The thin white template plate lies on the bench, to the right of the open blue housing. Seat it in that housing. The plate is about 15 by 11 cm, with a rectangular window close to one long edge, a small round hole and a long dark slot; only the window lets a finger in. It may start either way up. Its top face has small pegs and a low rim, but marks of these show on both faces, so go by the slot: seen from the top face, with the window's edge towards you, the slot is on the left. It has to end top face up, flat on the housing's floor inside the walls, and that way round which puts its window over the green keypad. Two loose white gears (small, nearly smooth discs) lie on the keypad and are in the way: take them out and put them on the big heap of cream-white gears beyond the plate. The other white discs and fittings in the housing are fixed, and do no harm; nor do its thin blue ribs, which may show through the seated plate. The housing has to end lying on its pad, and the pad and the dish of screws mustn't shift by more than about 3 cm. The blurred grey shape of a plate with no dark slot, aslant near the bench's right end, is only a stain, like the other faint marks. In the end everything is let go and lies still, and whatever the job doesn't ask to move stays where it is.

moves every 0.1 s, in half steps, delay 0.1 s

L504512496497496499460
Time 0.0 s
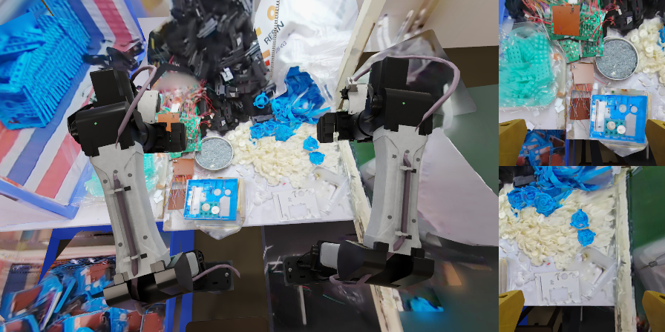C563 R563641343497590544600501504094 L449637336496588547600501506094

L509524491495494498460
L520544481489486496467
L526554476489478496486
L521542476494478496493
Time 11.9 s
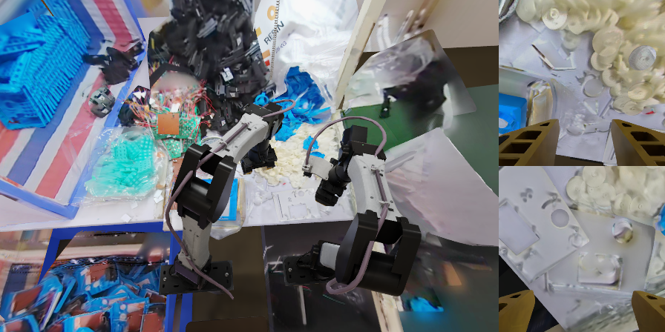C563 R562695329490599513543493590077 L508696344497600494597504526040

R476536492493462490500 L436472452509498496500
R466530495493462490500 L437474451509498496500
R461524497495462489500 L437476451509498496500
R457522499495464489500 L437478451509498496500
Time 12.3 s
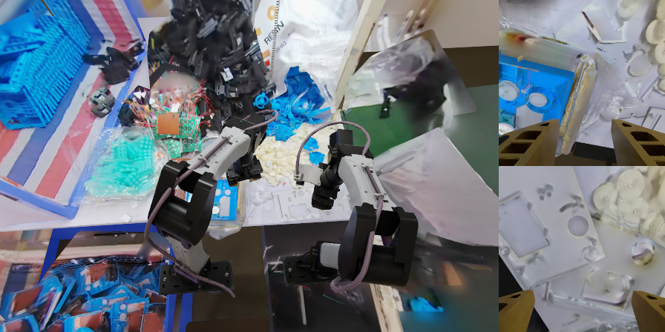C563 R558700328493599507525495597077 L497695333497600494596504528040

R457522499493466490500 L437482451509500496500
R457520499493468490500 L441484453510500497500
R473514500496478493500 L462486472510502497500
R475510504499480494500 L467490478510502497500
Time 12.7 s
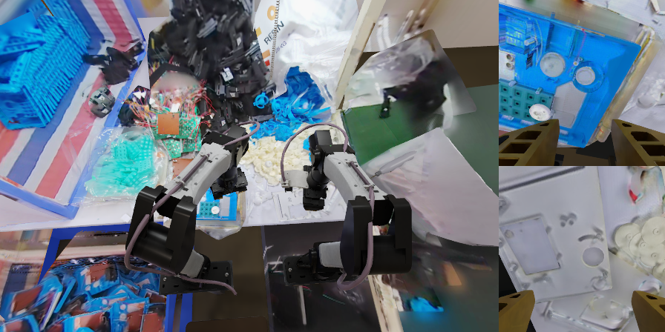C563 R551703327496600502508498600077 L487695324498600494595504531040

R475510504499480494500 L467496478508500498500
R472512503497478495500 L463498476508500498500
R477508503497482495500 L469496482510500497500
R480506505500484496500 L474494488508502498500
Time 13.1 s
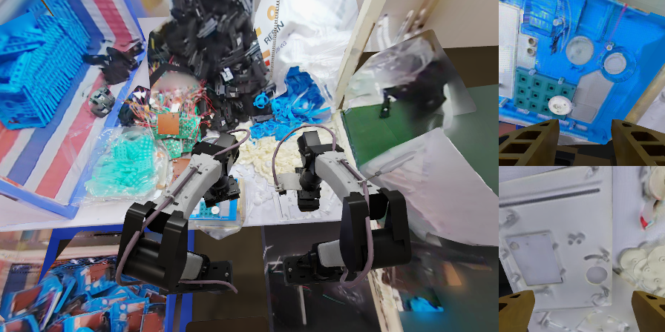C563 R547705327498600500498500600077 L482696318499600494595503532040

R484502508500486496500 L480494492508502498500
R487502509501488497500 L484494495508502498500
R487500511503490496500 L485496496508502498500
R487498513504490498500 L486496498508502498500
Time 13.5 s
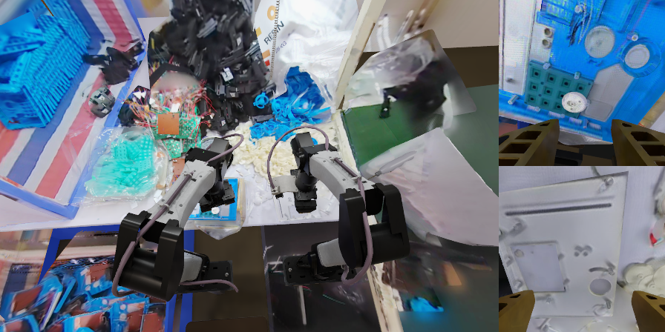C563 R544706326500600498493502600077 L479697316499600494595503532040

R487498513504490498500 L485496496508502498500
R487500513504490498500 L487494496508502498500
R489498514504492498500 L489492501508500498500
R492496515504494498500 L494490505508502498500
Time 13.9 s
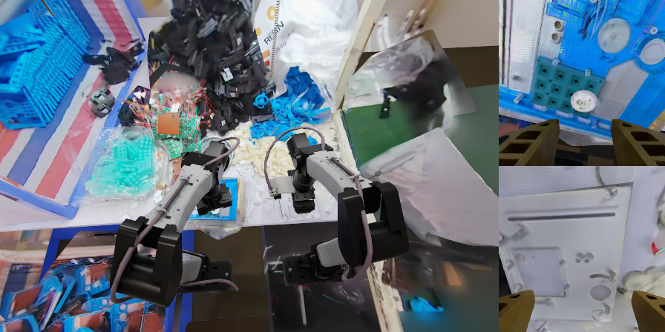C563 R543707326501600498490502599077 L478698314499600494595503532040

R494494514504494500500 L496490509508502498500
R494494514504494500500 L497490508508502498500
R494494514504496500500 L497490508508500498500
R494494514504496500500 L496490506508500498500
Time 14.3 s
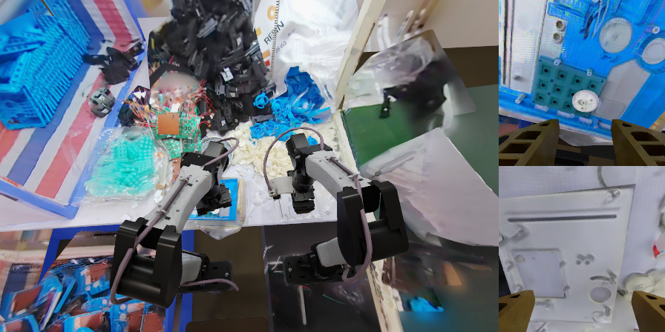C563 R543707326502600497489503599077 L477698314499600494595503532040

R494494514504496500500 L496490506508500498500
R494494514504496500500 L497490508508500498500
R494494514504496500500 L497490508508500498500
R495494516 L497490508508500498500
R496492515 L497490508508500498500
R497492513 L497490508508500498500
R498494510 L497490508508500498500
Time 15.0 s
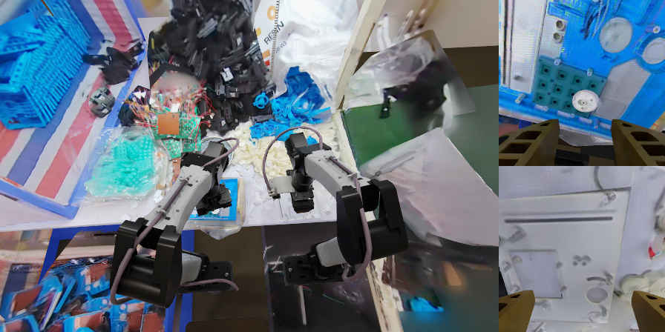C563 R543707326502600498488502599077 L477698314499600495595503532040

R497494508 L498492505506500499500
R497494508 L497496504
R497494508
R497494508
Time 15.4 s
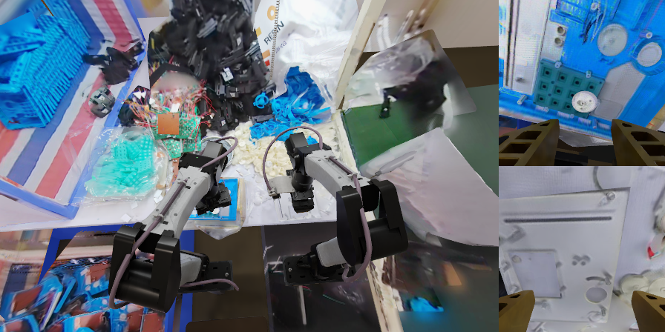C563 R543707327502600498488502599077 L477697314500600497595501532040

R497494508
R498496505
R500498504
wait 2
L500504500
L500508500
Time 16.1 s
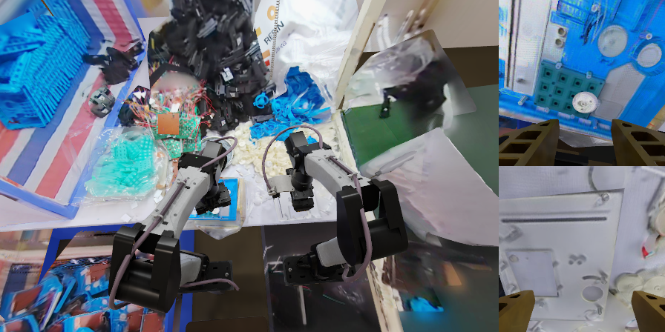C563 R542706327502600499487501599077 L477697315500600498595501532040

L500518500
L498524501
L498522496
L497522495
